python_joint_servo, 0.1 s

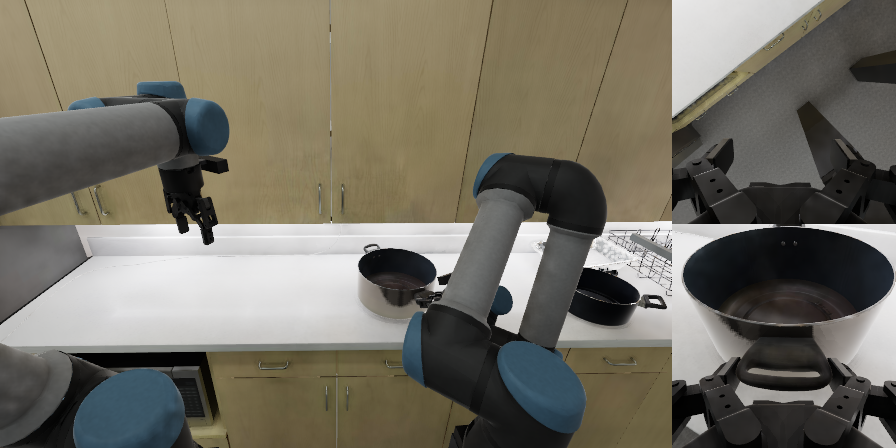R joints -222 -35 138 -226 -42 -48, 535 -346 129, 77 30 -56, 37 -93 0, 75. L joints -203 -117 115 -90 -91 17, 331 290 496, 2 -2 -100, -64 -76 0, 85. Camera -300 39 800, 91 -8 -41, -8 -100 0
right.servo_j([-3.877, -0.604, 2.405, -3.951, -0.734, -0.844])
right.gripper.move(0.075)
left.servo_j([-3.544, -2.042, 2.013, -1.565, -1.582, 0.297])
left.gripper.move(0.085)

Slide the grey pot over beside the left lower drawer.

right.servo_j([-3.903, -0.655, 2.385, -3.734, -0.647, -1.047])
right.gripper.move(0.035)
